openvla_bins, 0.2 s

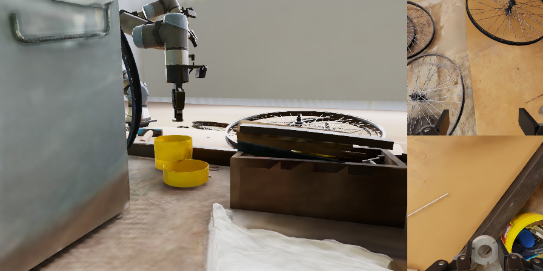R -84 -61 959, 1 98 17, 21 17 -96, 36. L -64 -486 1547, 43 90 -10, -53 16 -83, 88. Camera 251, -1 -98 -18

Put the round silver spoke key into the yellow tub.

126 137 103 127 129 128 1 128 128 128 128 128 128 255
